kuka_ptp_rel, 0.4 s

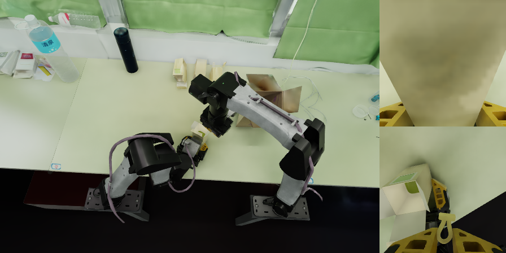R joints 49 107 103 -87 0 90, 225 -50 177, -1 -1 -100, -65 -76 2, 12. L joints -66 125 23 84 -37 -11, 243 3 24, 85 -46 -24, -48 -88 -1, 51. Camera -124 31 880, 46 1 -89, 4 -100 1

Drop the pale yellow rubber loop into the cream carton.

R: PTP_REL {A1 1.86, A2 8.70, A3 11.94, A4 -2.86, A5 0.00, A6 -5.49}
R: GRIP(4.1)
L: GRIP(48.2)
